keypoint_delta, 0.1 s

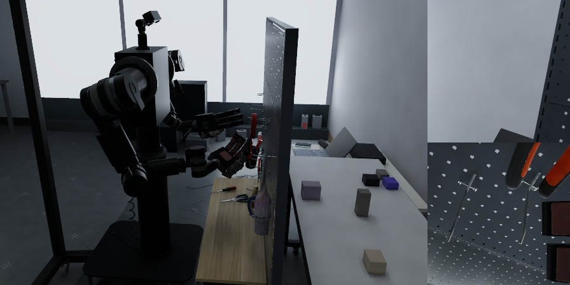R 161 661 1741, 99 15 7, 3 -59 81, 44, tips -30 91 160, -16 155 181, -37 154 137, -35 174 111. L 72 707 2265, 78 62 -8, -62 79 4, 122, tips -34 -91 164, 69 -223 214, 65 -250 189, 61 -267 155. Camera 1075, 0 34 94, 100 0 0

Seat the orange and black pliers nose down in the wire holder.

R511502499500496506499500498t501500500i500501501m500500500r500500500 Lt500500500i500500500m500500500r500500500
